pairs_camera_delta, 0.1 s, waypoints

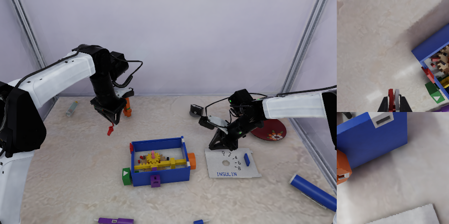R 158 123 788, -61 57 55, 26 -51 82, 8. L -183 28 753, 7 72 69, 86 31 -41, 11. Camera 665, 0 -77 -64

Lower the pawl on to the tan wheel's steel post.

R: position x=+23 y=-17 z=+20 rotation rx=-5.2 ry=+15.4 rz=+0.3 grip=+4 | L: position x=+64 y=+12 z=-29 rotation rx=-1.8 ry=-11.7 rz=-8.6 grip=-5
